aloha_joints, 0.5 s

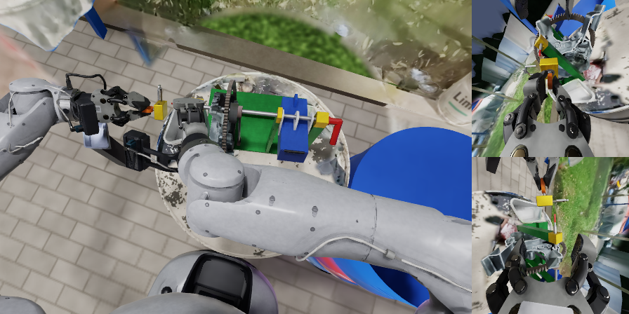R joints 27 -81 -11 -104 -31 5 54, 428 164 280, 60 51 -62, 68 8 73, 91. L joints 48 -24 -48 -75 98 -30 69, 452 283 223, 28 -95 -11, -69 -12 -72, 8. Camera 233 -4 805, 27 8 -96, 28 -96 0
[0.844, -0.417, -0.837, -1.301, 1.709, -0.529, 1.207, 0.07, 0.465, -1.422, -0.190, -1.813, -0.541, 0.085, 0.949, 0.76]

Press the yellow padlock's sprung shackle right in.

[0.850, -0.417, -0.845, -1.362, 1.694, -0.526, 1.136, 0.00, 0.444, -1.473, -0.213, -1.755, -0.575, 0.077, 0.924, 0.76]
